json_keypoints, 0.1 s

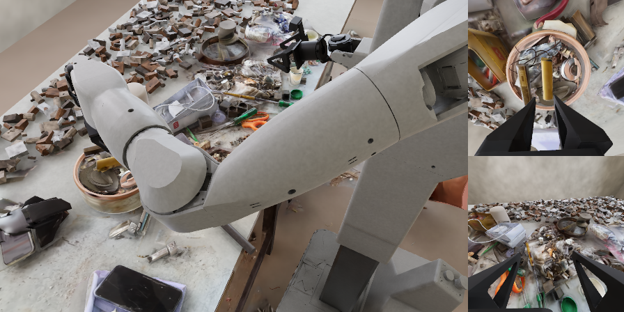R 452 -260 194, 93 -1 -36, -1 -100 1, 89. L 676 292 172, 1 0 -100, -80 60 -1, 32. Camera 52 754 904, 32 -59 -74, -88 -48 0
{"right": {"points": [340.5, -258.6, 237.4, 452.8, -205.2, 193.4, 451.8, -314.5, 194.0]}, "left": {"points": [674.7, 291.8, 291.6, 655.3, 307.7, 171.4, 697.1, 276.6, 171.9]}}

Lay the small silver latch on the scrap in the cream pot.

{"right": {"points": [340.5, -258.7, 237.4, 452.8, -205.3, 193.4, 451.8, -314.6, 194.0]}, "left": {"points": [674.3, 291.6, 288.9, 652.8, 307.9, 169.0, 695.6, 277.0, 168.8]}}
